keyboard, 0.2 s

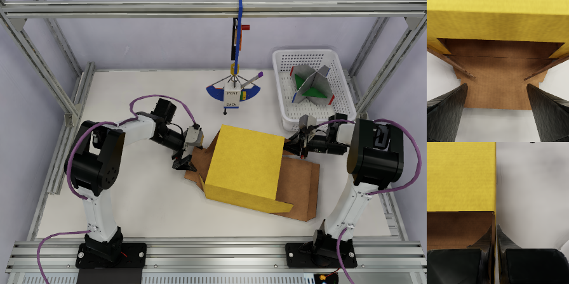R 224 884 515, -96 17 24, 25 2 97, 2. L -58 897 477, 83 53 -16, -19 0 -98, 83. Camera 954, -1 86 51, 100 1 0

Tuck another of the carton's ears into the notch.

R> x2 L> s1
